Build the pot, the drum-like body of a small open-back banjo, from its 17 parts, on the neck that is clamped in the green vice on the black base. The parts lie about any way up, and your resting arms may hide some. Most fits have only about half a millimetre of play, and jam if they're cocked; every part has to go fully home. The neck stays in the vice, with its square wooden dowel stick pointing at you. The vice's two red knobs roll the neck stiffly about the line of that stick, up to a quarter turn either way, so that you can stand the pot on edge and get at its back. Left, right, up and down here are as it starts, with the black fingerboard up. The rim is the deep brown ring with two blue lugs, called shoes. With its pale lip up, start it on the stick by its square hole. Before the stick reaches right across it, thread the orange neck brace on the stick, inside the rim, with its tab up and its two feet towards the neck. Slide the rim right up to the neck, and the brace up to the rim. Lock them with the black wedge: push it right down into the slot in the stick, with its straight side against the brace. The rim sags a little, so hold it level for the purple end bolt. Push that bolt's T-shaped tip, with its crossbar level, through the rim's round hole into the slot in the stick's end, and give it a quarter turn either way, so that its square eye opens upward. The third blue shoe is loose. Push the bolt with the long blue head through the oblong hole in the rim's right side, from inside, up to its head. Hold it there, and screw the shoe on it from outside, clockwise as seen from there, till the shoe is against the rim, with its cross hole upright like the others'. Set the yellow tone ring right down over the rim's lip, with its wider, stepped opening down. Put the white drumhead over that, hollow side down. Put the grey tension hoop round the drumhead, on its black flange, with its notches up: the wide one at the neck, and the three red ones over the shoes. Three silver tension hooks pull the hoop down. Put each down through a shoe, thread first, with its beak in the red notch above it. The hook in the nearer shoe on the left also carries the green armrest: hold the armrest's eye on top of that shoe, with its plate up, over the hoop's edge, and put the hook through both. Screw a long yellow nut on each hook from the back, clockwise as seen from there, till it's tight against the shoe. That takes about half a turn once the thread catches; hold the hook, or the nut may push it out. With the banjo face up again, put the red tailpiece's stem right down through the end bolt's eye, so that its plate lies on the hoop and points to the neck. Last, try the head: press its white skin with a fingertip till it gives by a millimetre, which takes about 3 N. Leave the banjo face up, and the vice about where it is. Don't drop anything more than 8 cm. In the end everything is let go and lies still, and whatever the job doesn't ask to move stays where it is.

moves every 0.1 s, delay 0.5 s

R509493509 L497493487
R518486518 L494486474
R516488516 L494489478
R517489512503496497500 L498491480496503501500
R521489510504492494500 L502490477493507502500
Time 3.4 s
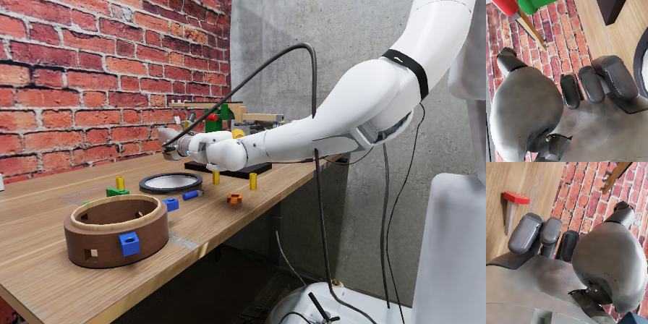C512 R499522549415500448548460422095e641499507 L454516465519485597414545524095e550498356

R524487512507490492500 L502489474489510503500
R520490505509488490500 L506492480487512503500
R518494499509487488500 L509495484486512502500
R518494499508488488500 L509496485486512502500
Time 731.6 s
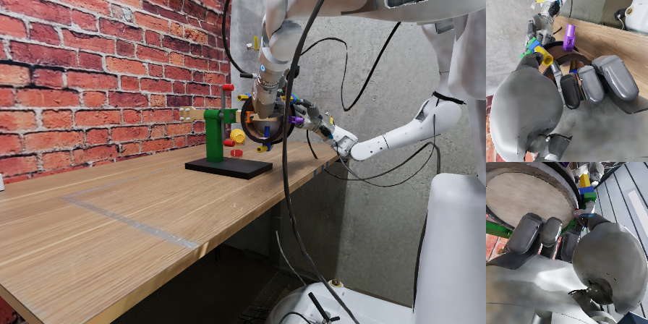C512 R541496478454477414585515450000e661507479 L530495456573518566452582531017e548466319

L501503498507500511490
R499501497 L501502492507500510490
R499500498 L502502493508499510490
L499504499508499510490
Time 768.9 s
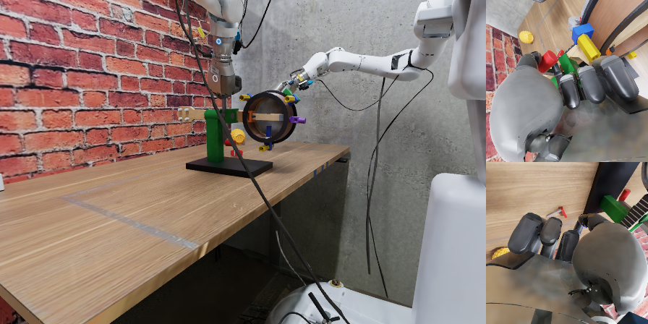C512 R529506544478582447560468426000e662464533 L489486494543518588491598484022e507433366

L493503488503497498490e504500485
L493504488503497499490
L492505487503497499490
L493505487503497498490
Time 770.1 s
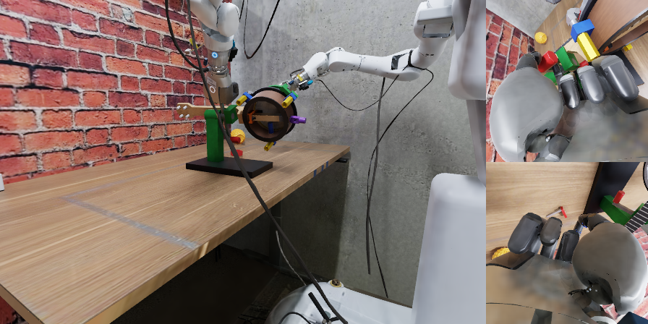C512 R529506544478582447560468426000e662464533 L484488486535499593500600501022e511438352

L493513487502496498490
L492515486502496498490
L492516487502496497490
L492517487501496497490
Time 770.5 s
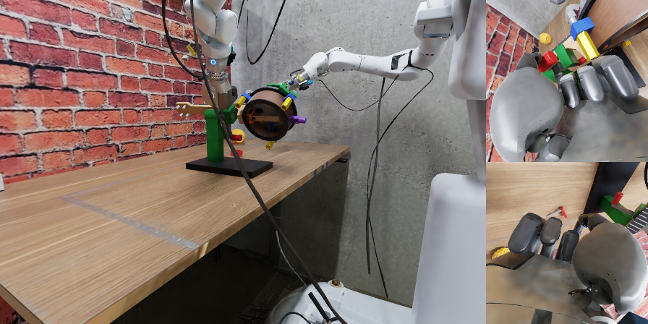C512 R529506544478582447560468426000e662464533 L483489483533493594503600507022e513439348

L492518487501496498490
L492520486501496498490
L492522486501496497490
L492523486500496497490
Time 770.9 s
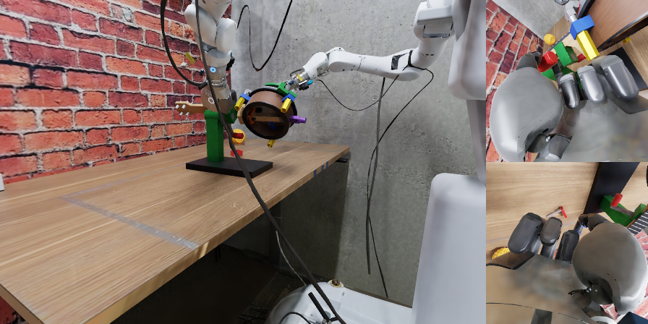C512 R529506544478582447560468426000e662464533 L481491481530486594506599513022e515441345

L492525486500496497490
L492527486500496497490
L493529486499495497490
L493530487499495497490
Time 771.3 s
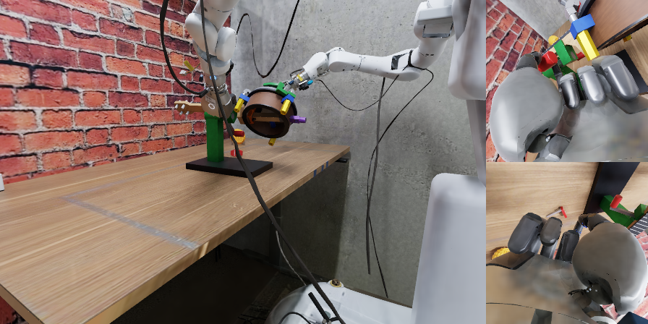C512 R529506544478582447560468426000e662464533 L480493479526478594509598520022e516443343

L494530488499496497490
L494530490499496497490
L495531491500496497490e505515499
L500500500500500500490
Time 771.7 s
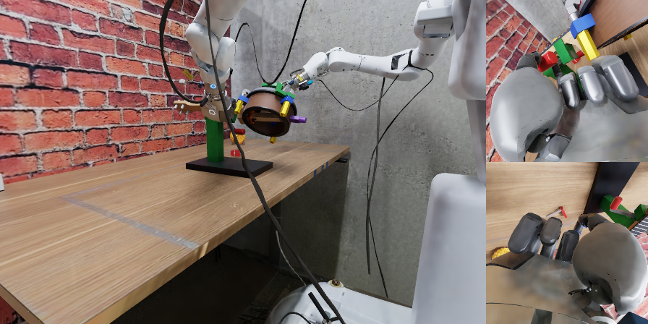C512 R529506544478582447560468426000e662464533 L480495477523473593512596525022e517445341

L500500500500500500490
L500498500
hold
hold
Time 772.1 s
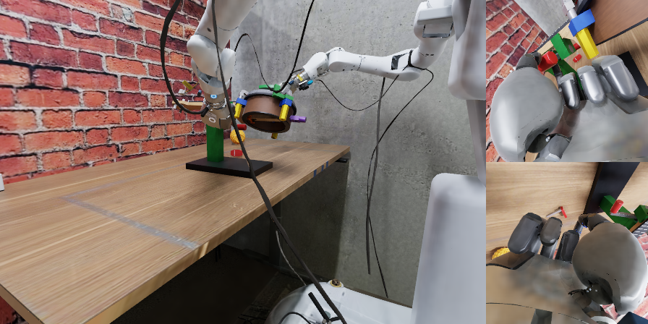C512 R529506544478582447560468426000e662464533 L478498475519468593514595529022e518447340

L500502499496501502490
L500505498491503504490
L499508497494501502490
L498511496500499498490
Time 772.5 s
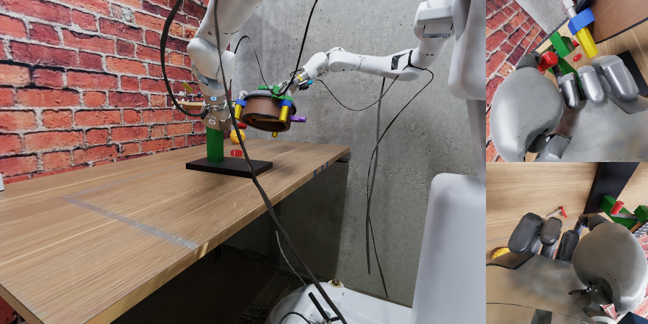C512 R529506544478582447560468426000e662464533 L478500475519469593514595529022e519448340

L498515495503498497490
L497518494502497497490
L497522494501496497490
L497525493500496496490
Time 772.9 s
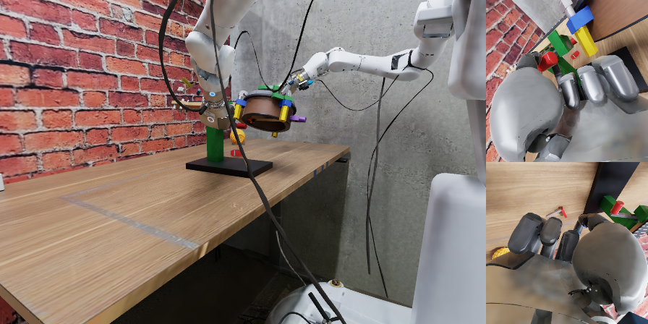C512 R529506544478582447560468426000e662464533 L478500475521474594512596524022e518447341

L498523494498497497490
L498521495499498498490
L499519496500498498490
L499520497499498498490
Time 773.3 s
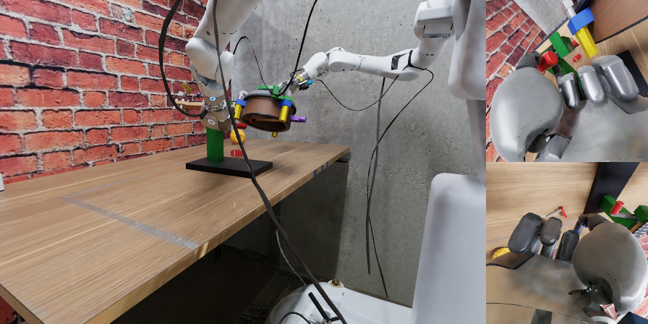C512 R529506544478582447560468426000e662464533 L478500475519468593514594530022e519448340

L500520497499498498490
L500518498500497497490
L500517499501497497490
L501514499
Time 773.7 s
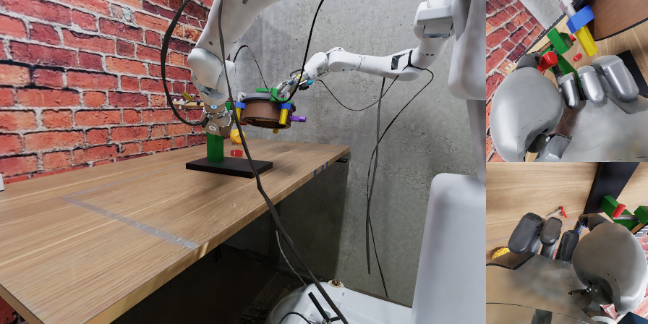C512 R529506544478582447560468426000e662464533 L477503474516465592517593533022e519450340

L501510499
L501507500
L501507500
L501507500
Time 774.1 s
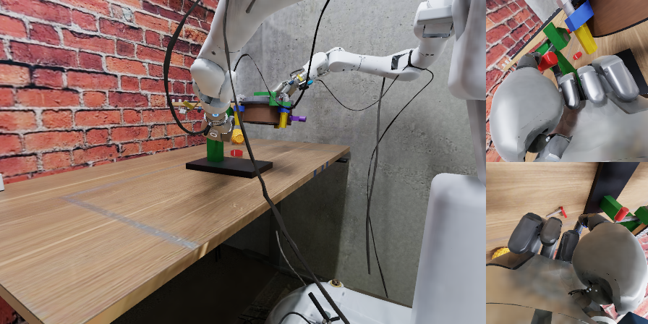C512 R529506544478582447560468426000e662464533 L477507473512463592518592535022e520452340

L501507500
L501507500
L501507500
L501510500
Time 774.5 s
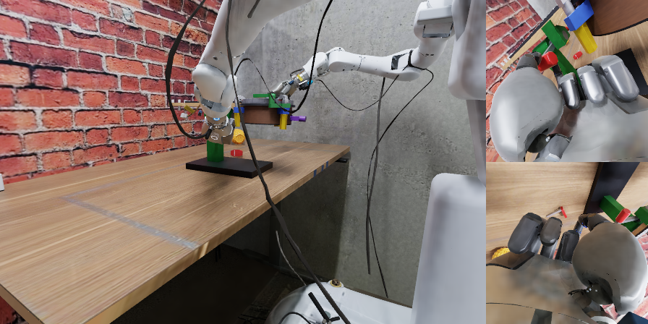C512 R529506544478582447560468426000e662464533 L477508473511462592519592536022e520453341

L501512500500499498490
L501512500
L501509500
L501507500
L501506500
L501506500
L501506500
L501506500
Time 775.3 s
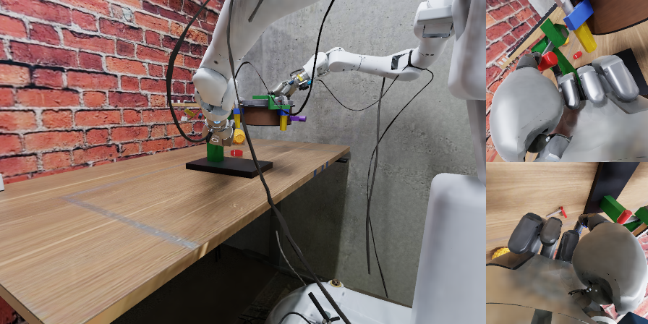C512 R529506544478582447560468426000e662464533 L477510473510461592519591537022e520454341

L501506500
L501503500500500500514
L501499500501500500509
L501500500500500500519
L501501499500500500511
L500501498500500500506
L499502497
L499505492
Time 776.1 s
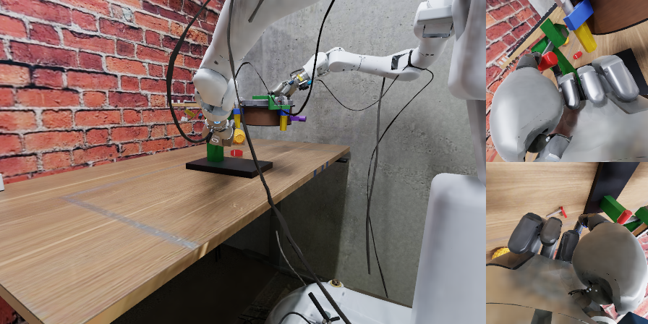C512 R529506544478582447560468426000e662464533 L477510473510461591519591537024e520454341

L499508488
L499508489
L499508491
L500506491
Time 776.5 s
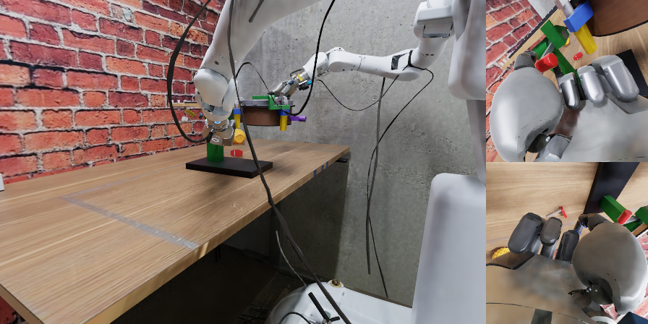C512 R529506544478582447560468426000e662464533 L477509473510460591519591538035e520454341

L499507490
L500508491
L500507491
L500507491
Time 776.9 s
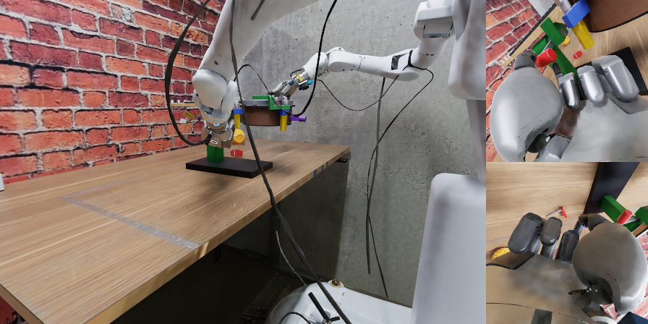C512 R529506544478582447560468426000e662464533 L477511470510460591519591538035e521454339

L499506493
L500505496
L500504497
L501504498
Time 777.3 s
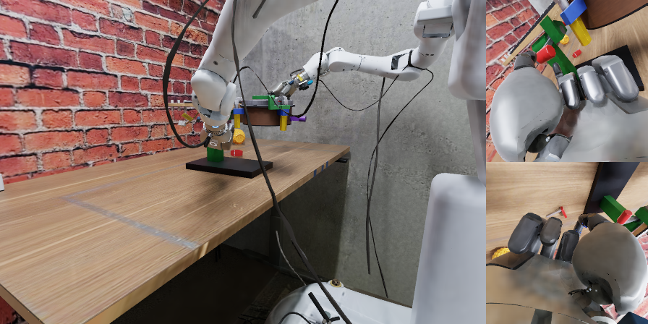C512 R529506544478582447560468426000e662464533 L476512467510460591519591538035e521453338

L501504498
L500503499
L500502499
L500502499
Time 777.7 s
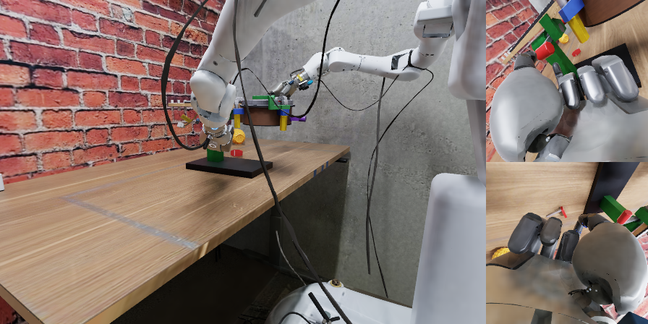C512 R529506544478582447560468426000e662464533 L476512466510460591519591538035e522453338

hold
hold
hold
hold
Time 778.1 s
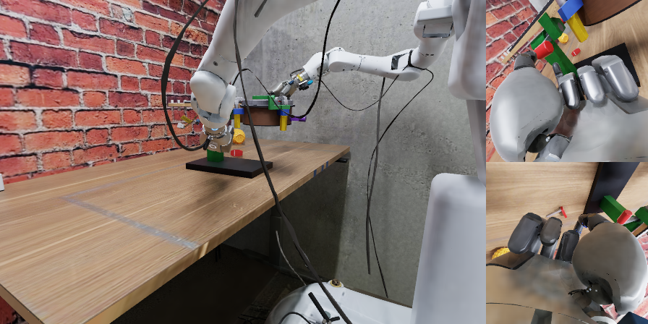C512 R529506544478582447560468426000e661465533 L476513465510460591519591537035e522453337

hold
R491507503505495502528 L495494488499501502500
R482515506510490503528 L489486477499502505500
R479520506512488502519 L488480480500505511500
R479519505512488502500 L493476490500507516500
R480516505512488501500 L498477496501508517491
R482515505513489500500 L500477498501509517491
R482513505513489500500 L502478501501509516500
R482513504513488500500 L502478503502509516500
R483513504514488499500 L504478505502510517500
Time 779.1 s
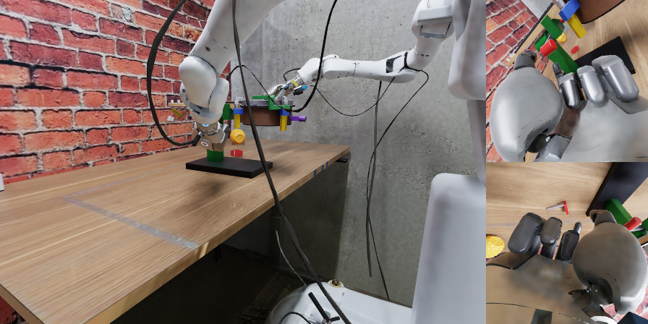C512 R523512547481588457570481431025e656466534 L474510458519464591512593535035e523450334

R483513504514489498500 L505479505502510517500
R484512503513489498500 L506479506502510516500
R484512503513489498500 L507480507502510516500
R484512504513489497500 L508480508502511516500
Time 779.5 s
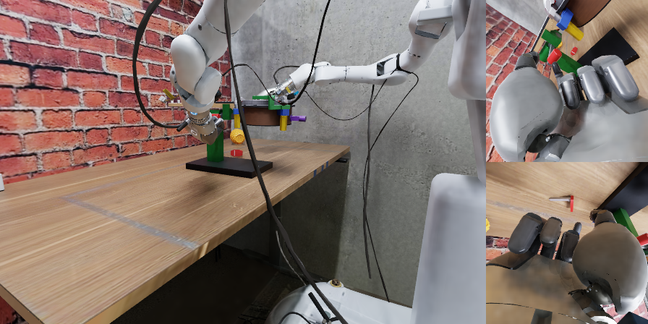C512 R515519549487596474582496443025e647468535 L476502457541471586493594535029e523447333

R484511504514489497500 L508479509503511516500e498503503
R484510504514489497500 L508480509503511516500e498504504
R485511504513489496500 L508482508502510515500
R485511504513489495500 L509484508502510515500
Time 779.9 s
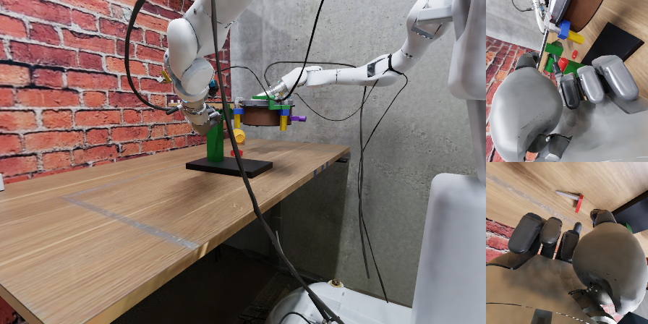C512 R510524551492599490589502455025e639469535 L478497458557480580479590537029e523445333

R485511504513489495500 L509482509502511516500
R485512504513489495500 L510480509502511516500
R487514505513489495500 L509480509502511516500
R490521507509492496500 L510481509502511516500
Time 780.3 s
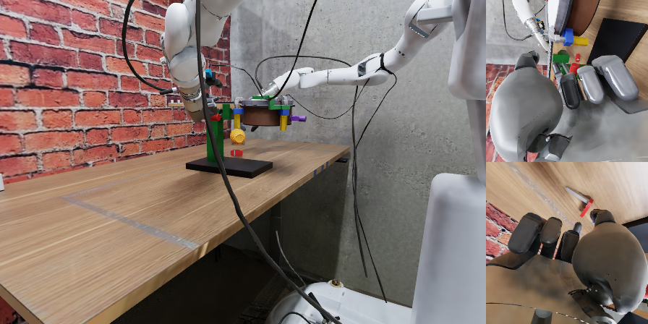C512 R505530553497600509596505471025e629468535 L482491460571493570466583543029e522446335

R493527510506495497500 L509482509502511516500
R498519508503498498500 L509482509502511516500
R500507502 L510482509502511516500
R498499500 L509482508502511516500
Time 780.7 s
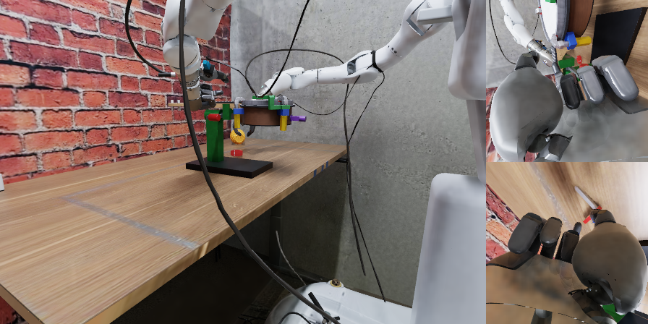C512 R500535555502596527599502487025e619466534 L486486463581509558456575550029e521445336

R499499500 L510482508502511516500e496502507
L510482508502511516500e496502507
L510482508502511515500
L510484508501511515500
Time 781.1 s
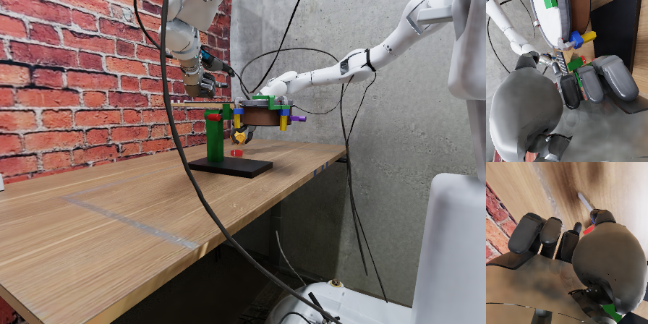C512 R498543557503594535600499493025e612465532 L490482465585527545449564558029e519444339

L509483508502510516500
L510482508502510517500
L511483507501511517500
L511483508501512516500
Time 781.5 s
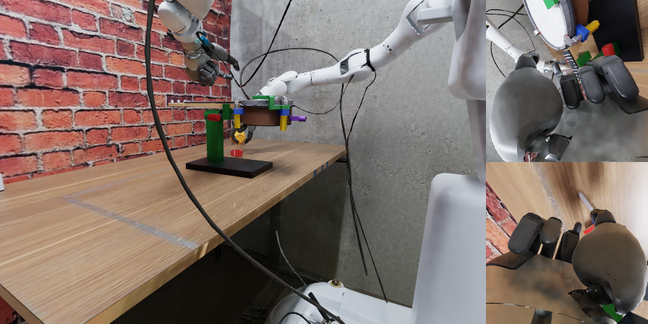C512 R498543557503594535600499493025e612465532 L494477467583546533446551566029e517443341

L510483508501511516500
L509484507501511516500
L510483507502511516500
L510484507502511516500
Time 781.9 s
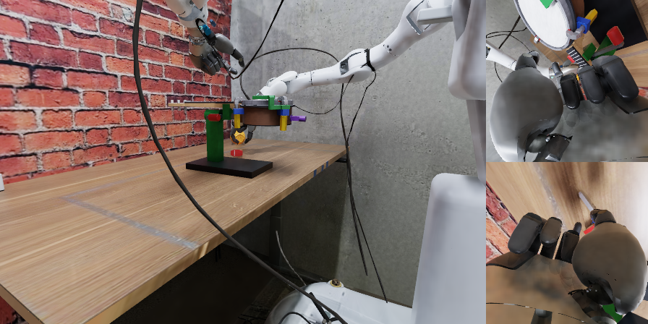C512 R498543557503594535600499493025e612465532 L497473470575563521446539574029e515442344

L510484507501510517500
L510484507500510517500
L511484507501511517500e495496512
L510484506501511516500e495497512
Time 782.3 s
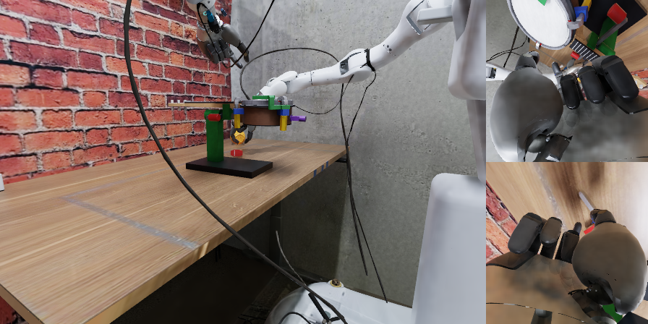C512 R497543557503594535600499494025e612465532 L501469472561578511450527582029e513439348

L510485506501511516500
L510486506500511516500
L511485506501511517500
L510485506501510517500
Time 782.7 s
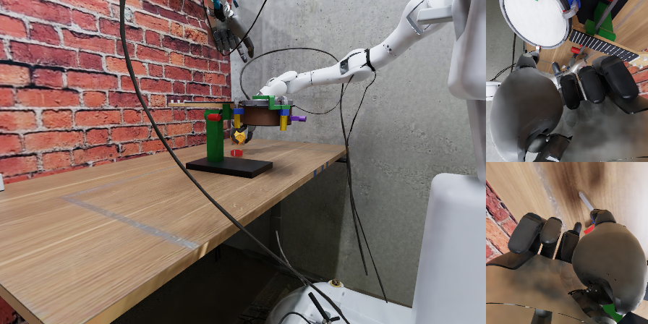C512 R497543557503594535600499494025e612465532 L504464474540592502458516590029e511436352

L510485506500510517500
L510485506500511517500
L510486506500511517500
L507491504500506510500
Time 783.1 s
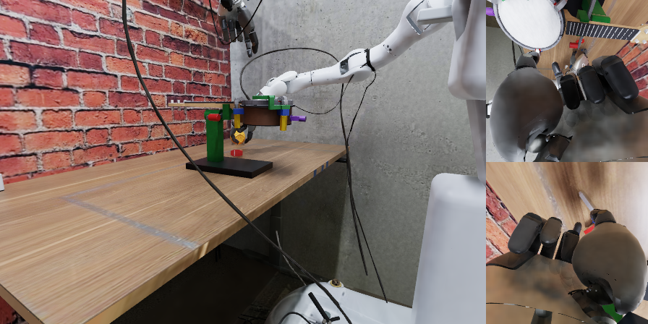C512 R497543557503594535600499494025e612465532 L508460476519598498469508595029e509434357

L507492503500505508500
L505493503500506510500
L507491504500507511500
L507492503500507510500
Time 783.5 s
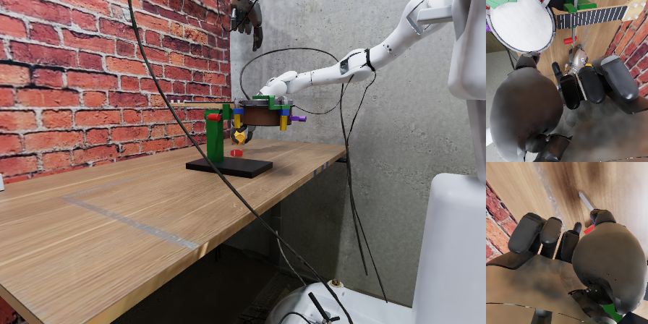C512 R497543557503594535600499494025e612465532 L510456478498600496480503598029e508431360

L507492503500506510500
L506492503500506510500
L506493502500505508500
L504496501500503504500
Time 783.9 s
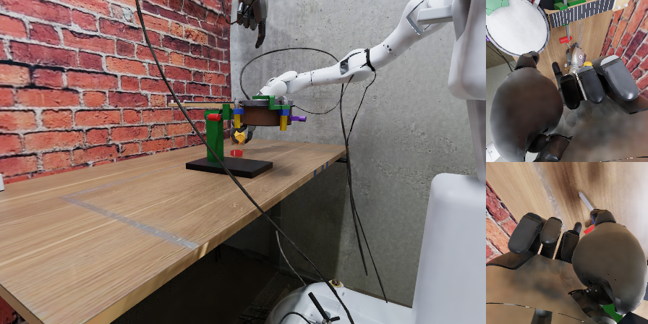C512 R497543557503594535600499494025e612465532 L512454479484599496487501599029e507428363

L502498501
hold
hold
hold
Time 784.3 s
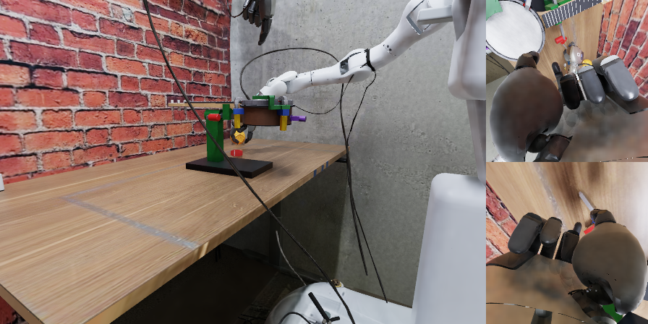C512 R497543557503594535600499494025e612465532 L514452480471596498494501600029e507426365

hold
hold
hold
hold
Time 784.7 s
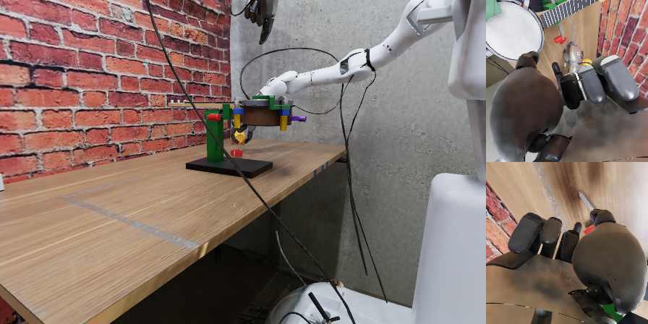C512 R497543557503594535600499494025e611465532 L514451480469595498496501600029e507426366

hold
R499510503
R499518505
R502519505
R502517505499499499500
R500514505
R500512505
R500509503
R501508502
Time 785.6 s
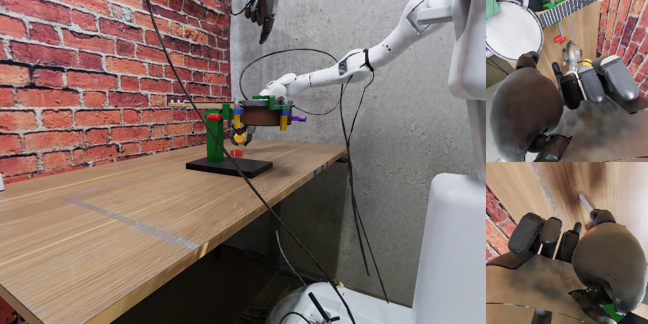C512 R497547558502594535600500494025e609465530 L514451480469595498496501600029e507425366

R501508502
R501508503
R500508503
R500506502
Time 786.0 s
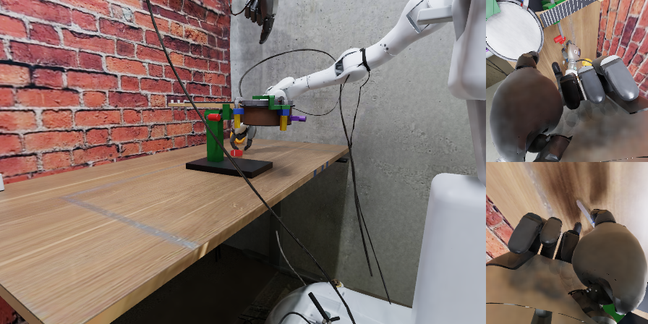C512 R497552560502594534600499495025e605465528 L514451480469595498496501600029e507425366

R501503501
hold
hold
hold
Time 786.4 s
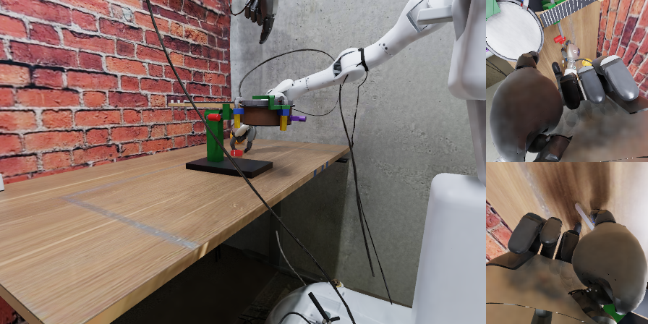C512 R497555561502594534600499495025e603465527 L514451480469595498496501600029e507425366

hold
R501502500501500500500
R501502500
R502502499
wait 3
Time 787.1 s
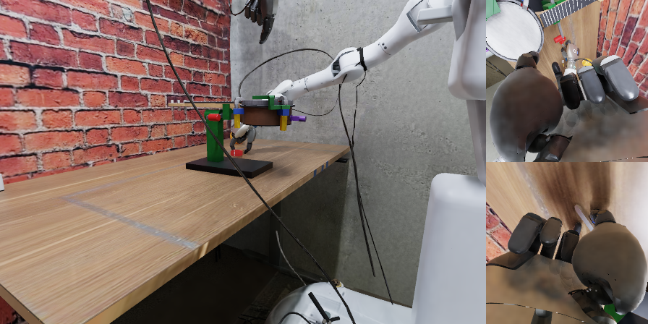C512 R497556561502594534600500495025e601464526 L514451480469595498496501600029e507425366

hold
R500500501500500500473
R500500501500500500473
R500500501500500500495
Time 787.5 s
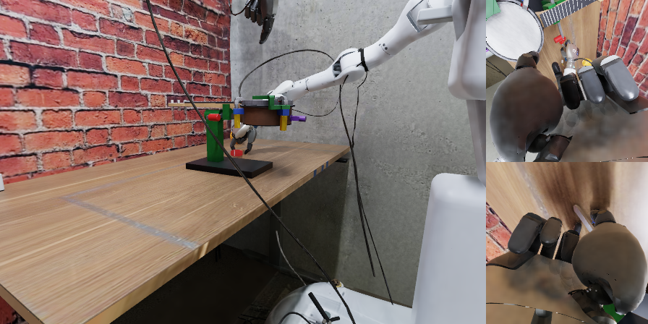C512 R497556561502594535600499495025e602465526 L514451480469595498496501600029e507425366

hold
hold
hold
R500501499
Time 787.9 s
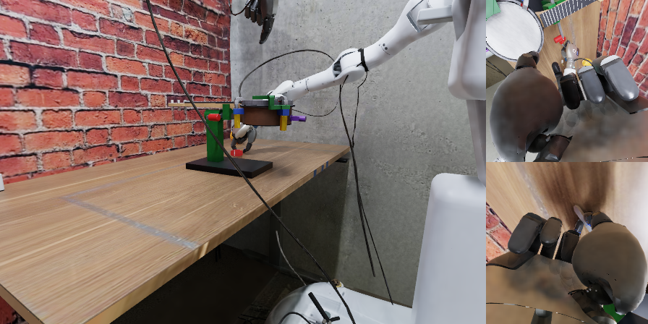C512 R497556561502594535600499495005e602465526 L514451480469595498496501600029e507425366

R500502499
R500503500
R500504500
R501504500
R502503499
R502503499
R502503499
R502503500
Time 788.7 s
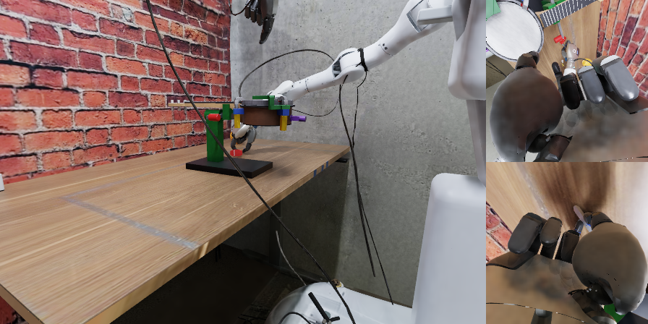C512 R497556561502594535600500495005e602465526 L514451480469595498496501600029e507425366

R502503500
R503503500
R503503499
R502503499
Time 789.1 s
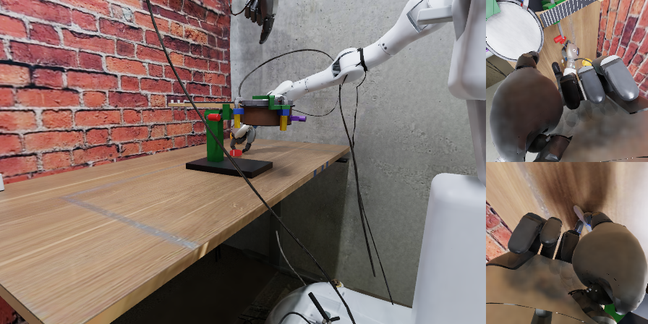C512 R496556561501594535600500495005e601465526 L514451480469595498496501600029e507425366

R502503500
R503503500
R503503500
R502503499
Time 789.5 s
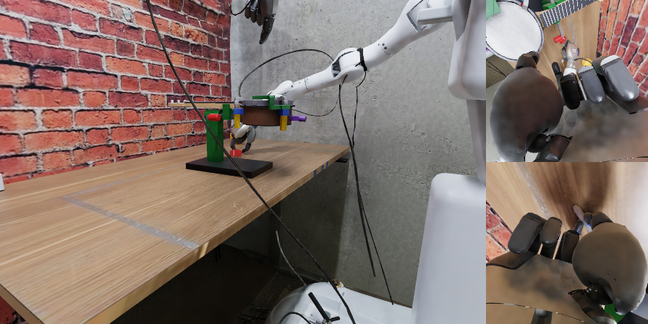C512 R496556561501594535600500495005e601465526 L514451480469595498496501600029e507425366

R502503500
R502503500
R503503500
R503503500
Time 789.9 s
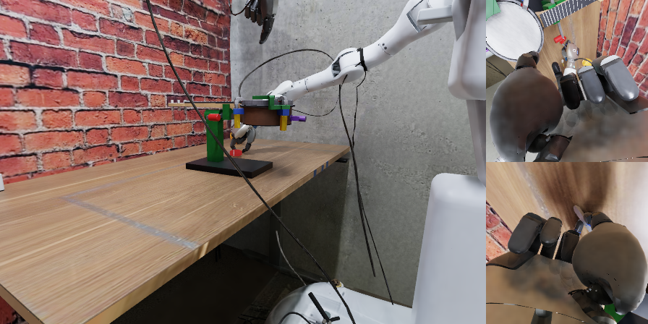C512 R496556561501594535600500495005e601465526 L514451480469595498496501600029e507425366

R502503499
R502503499
R502503500
R503503500
R503503500
R502503499
R502503499
R502503500
R503503500
R503503500
R502503499
R502503500
R502503500
R502488500
R502473500
R500458497497501501498
R497451493495502503498
R498453488490503504498
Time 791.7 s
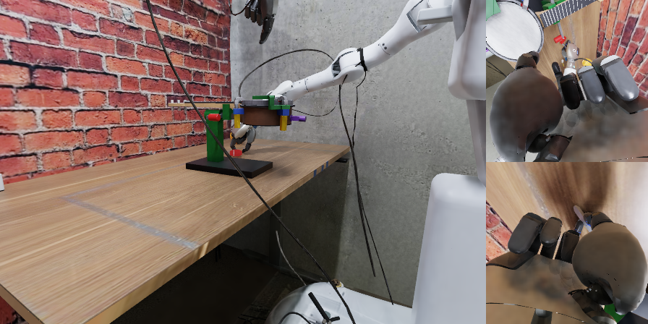C512 R496556561501594535600500495005e602465526 L514451480469595498496501600029e507425366

R499456483485505505498
R501462482483506505498
R502466482483505505498
R503469481483505504498
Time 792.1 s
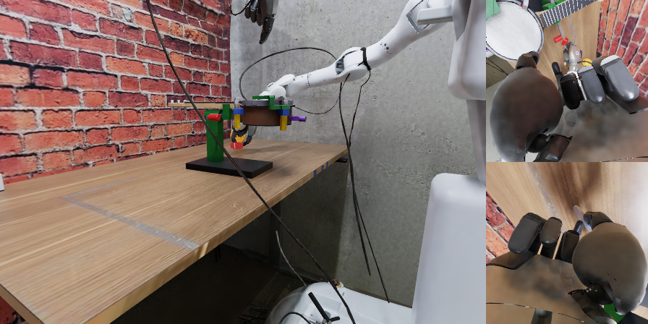C512 R497543560503595531600499493005e608463531 L514451480469595498496501600029e507425366

R503469481483505503498
R503470480483504503498
R503470479483503502498e509509498
R504470476482502501498e508510497
